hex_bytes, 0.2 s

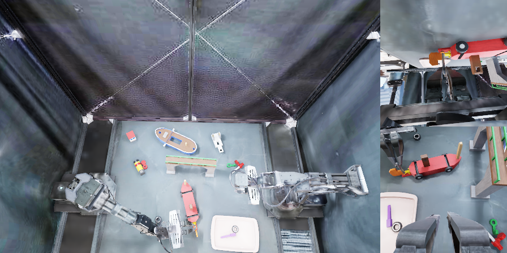R 213 1048 219, -57 82 2, 2 0 100, 9. L 32 1184 73, 71 69 12, -16 -1 99, 7. Camera 1251, 1 90 44, 100 -1 0

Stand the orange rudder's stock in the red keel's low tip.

800800800800800800DC27F97FD7FE800800800FFF
